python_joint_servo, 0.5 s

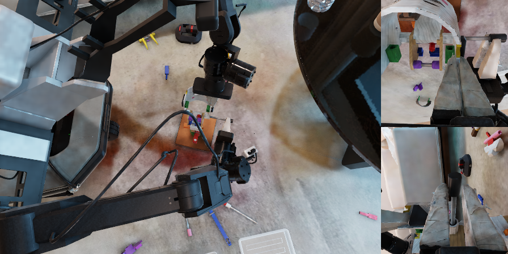R joints 18 137 -87 -58 57 46, 416 -12 193, 22 96 -16, -5 -15 -99, 13. L joints -46 117 -104 31 27 -107, 362 25 267, -1 -17 -99, 98 -21 3, 4. Camera 298 -308 987, 0 33 -94, 100 0 0
right.servo_j([0.308, 2.397, -1.526, -1.016, 1.003, 0.809])
right.gripper.move(0.013)
left.servo_j([-0.807, 2.042, -1.824, 0.534, 0.464, -1.861])
left.gripper.move(0.004)

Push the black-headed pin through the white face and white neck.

right.servo_j([0.306, 2.396, -1.523, -1.020, 0.999, 0.809])
right.gripper.move(0.028)
left.servo_j([-0.807, 2.042, -1.824, 0.536, 0.464, -1.861])
left.gripper.move(0.000)
